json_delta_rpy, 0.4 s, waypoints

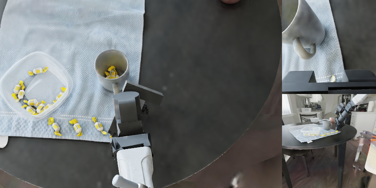R 455 -32 26, 61 -6 -79, -47 -83 -30, 11. Camera 162 -10 1003, 35 -9 -93, -26 -97 0

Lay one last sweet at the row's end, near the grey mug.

{"arm": {"position": {"x": -1.5, "y": 0.6, "z": -0.8}, "rotation": {"roll": -0.1, "pitch": 0.1, "yaw": 0.7}, "grip": 0.38}}
